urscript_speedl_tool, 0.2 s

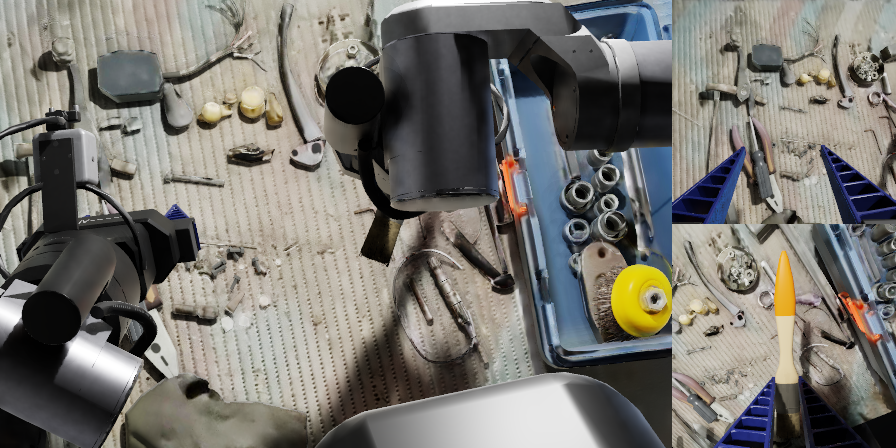R 57 911 218, -1 99 13, 94 5 -34, 24. L -179 914 189, 4 83 55, 99 -11 10, 76. Camera 1081, 0 98 20, 100 0 0

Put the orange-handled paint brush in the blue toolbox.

speedl(in_tool([0.042, 0.055, -0.007, 0.10, 0.00, -0.16]), a=5) # right
rq_move(255) # right
speedl(in_tool([-0.027, 0.005, -0.008, 0.01, -0.16, -0.04]), a=5) # left
rq_move(90) # left
